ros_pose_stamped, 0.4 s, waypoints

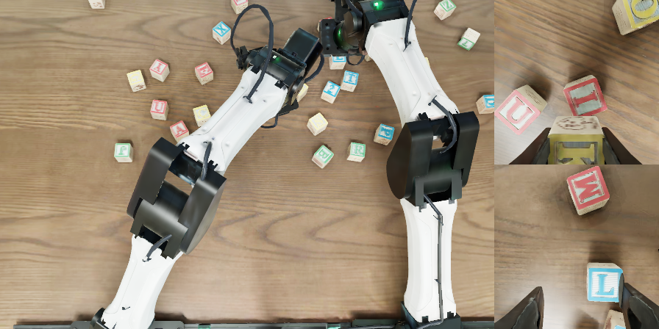R 580 -147 78, 40 6 -91, 7 -100 -4, 48. L 436 11 76, 29 10 -95, 32 -95 0, 30. Camera 35 63 900, 32 -3 -95, -1 -100 3
right_pose: {position: {x: 0.5800, y: -0.1471, z: 0.0784}, orientation: {x: -0.978, y: -0.032, z: -0.207, w: 0.026}}
right_gripper: {position: 0.0481}
left_pose: {position: {x: 0.4360, y: 0.0109, z: 0.0758}, orientation: {x: -0.974, y: -0.162, z: -0.155, w: 0.023}}
left_gripper: {position: 0.0298}

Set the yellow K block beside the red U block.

right_pose: {position: {x: 0.5823, y: -0.1614, z: 0.0687}, orientation: {x: -0.980, y: -0.015, z: -0.200, w: 0.009}}
right_gripper: {position: 0.0492}
left_pose: {position: {x: 0.3872, y: 0.0039, z: 0.0962}, orientation: {x: -0.937, y: -0.294, z: -0.189, w: 0.016}}
left_gripper: {position: 0.0145}
